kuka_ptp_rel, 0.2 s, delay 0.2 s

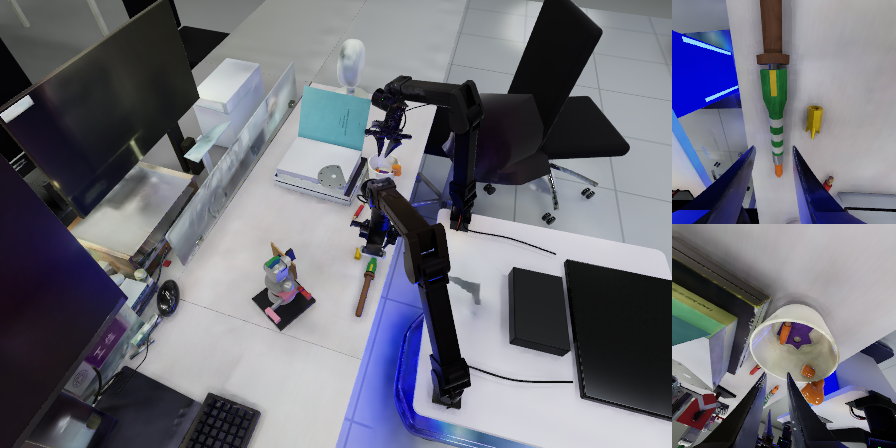R joints -30 101 84 -74 -21 34, 303 -413 111, 12 30 -95, -90 -38 -24, 22. L joints -56 130 114 -75 -3 -144, 248 -60 60, -2 4 -100, 100 -3 -2, 40. Camera 201 627 1023, 16 -60 -79, -97 -26 0

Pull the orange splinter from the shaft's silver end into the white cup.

R: PTP_REL {A1 -0.03, A2 0.01, A3 0.03, A4 -0.09, A5 -0.07, A6 0.00}
R: GRIP(22.7)
L: PTP_REL {A1 -0.02, A2 0.09, A3 0.22, A4 -0.10, A5 -0.17, A6 -0.02}
L: GRIP(41.2)
